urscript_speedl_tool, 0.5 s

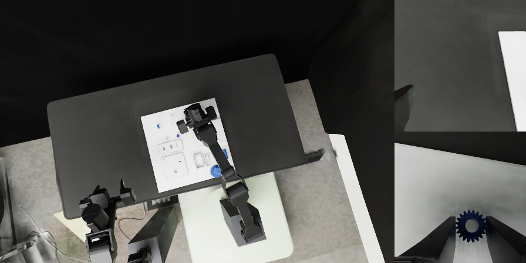R -19 1166 245, -24 85 48, 90 0 44, 20. L -328 935 -71, -18 65 74, 97 -1 24, 86. Camera 1203, 0 99 14, 100 0 0

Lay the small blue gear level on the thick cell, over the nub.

speedl(in_tool([-0.004, -0.004, -0.021, 0.00, 0.00, 0.00]), a=5) # right
rq_move(203) # right
speedl(in_tool([0.000, 0.000, 0.000, 0.00, 0.00, 0.00]), a=5) # left
rq_move(0) # left
